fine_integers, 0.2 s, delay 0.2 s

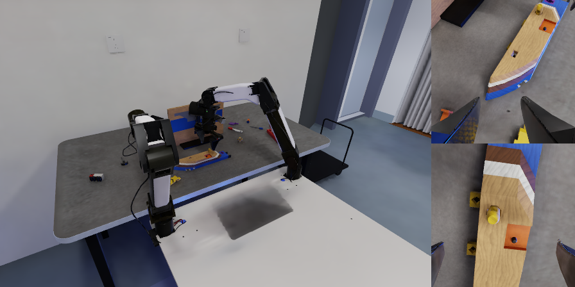R 305 -32 93, 0 4 -100, -99 -12 -1, 87. L 265 178 160, 38 -61 -69, -86 -51 -3, 34. Camera -577 430 666, 75 -43 -49, -50 -87 0
30542,-3161,9252,-23282,20640,347,8735,26537,17846,16024,22453,-13044,9808,3360

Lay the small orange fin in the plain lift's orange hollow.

30007,-4670,11343,-24919,16533,1115,8820,31255,19458,12646,23991,-15161,6706,3334
